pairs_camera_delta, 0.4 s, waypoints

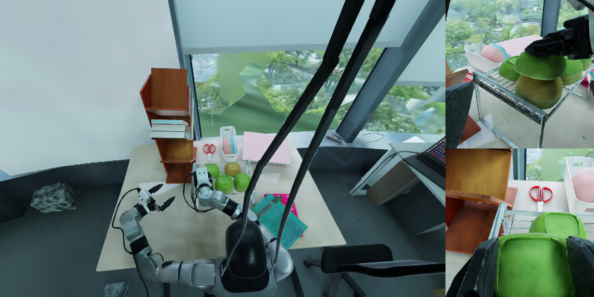R -100 126 912, -17 -45 88, 98 -15 11, 48. L -242 187 813, 70 -53 48, 71 51 -49, 84. Camera 1021, -1 -67 -74

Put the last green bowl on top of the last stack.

R: position x=+2 y=+0 z=+2 rotation rx=-0.2 ry=+0.4 rz=+0.6 grip=-44 | L: position x=+0 y=-1 z=-2 rotation rx=+0.4 ry=+0.0 rz=+0.1 grip=+1
